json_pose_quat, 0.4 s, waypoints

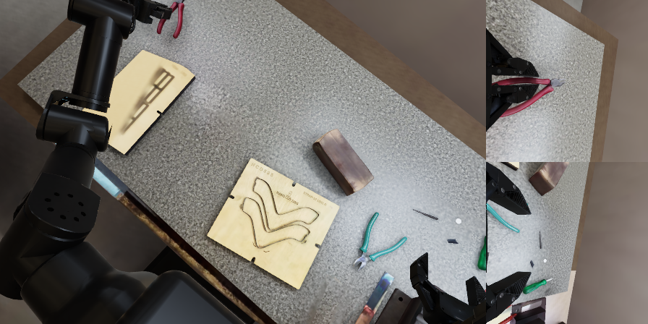R 482 -338 154, 78 21 -59, 28 -96 3, 103. L 522 663 63, 60 12 -79, 20 -98 0, 14. Camera 204 34 930, 16 15 -98, 69 -72 0
{"right": {"position": [0.482, -0.338, 0.154], "rotation": [0.051, -0.882, -0.130, -0.450], "gripper": 0.103}, "left": {"position": [0.522, 0.663, 0.063], "rotation": [0.032, -0.941, -0.097, -0.321], "gripper": 0.014}}

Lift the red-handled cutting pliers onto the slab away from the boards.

{"left": {"position": [0.529, 0.670, 0.021], "rotation": [0.032, -0.940, -0.101, -0.325], "gripper": 0.000}}
